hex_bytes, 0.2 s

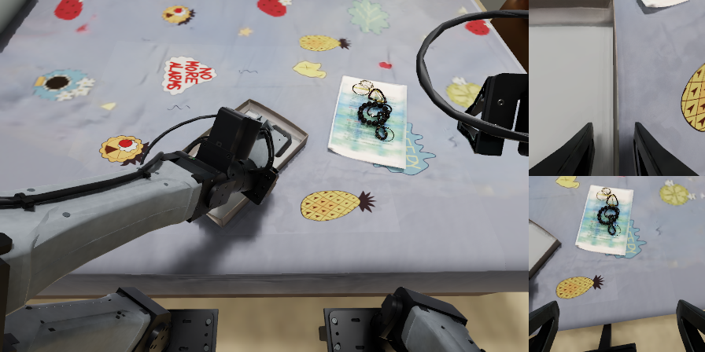R 270 220 192, 11 79 61, 99 -5 -12, 98. L 9 485 288, 42 76 49, 76 -1 -65, 34. Camera 559, 1 87 50, 100 -1 0

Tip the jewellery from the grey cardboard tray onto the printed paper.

8008008008008008000007F78135927FD67480072A
